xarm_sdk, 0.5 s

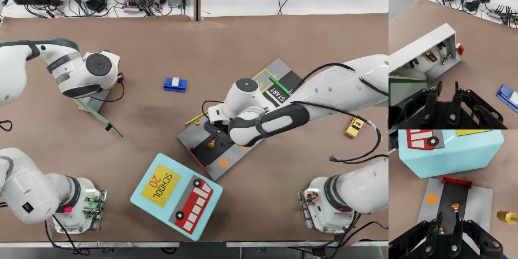R 223 -81 80, -21 16 -97, 62 79 0, 37. L 441 396 165, 34 29 -90, 53 -85 -7, 35. Camera -80 21 1045, 34 1 -94, 0 -100 -1
right.set_servo_cartesian([222.6, -81.5, 80.1, -179.9, -15.2, 142.0])
right.set_gripper_position(370)
left.set_servo_cartesian([440.7, 395.8, 165.4, -175.6, -26.1, 30.1])
left.set_gripper_position(356)

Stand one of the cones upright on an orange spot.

right.set_servo_cartesian([222.7, -81.5, 80.1, -179.9, -15.2, 142.0])
right.set_gripper_position(366)
left.set_servo_cartesian([457.5, 426.5, 163.9, -174.2, -34.5, 45.0])
left.set_gripper_position(360)
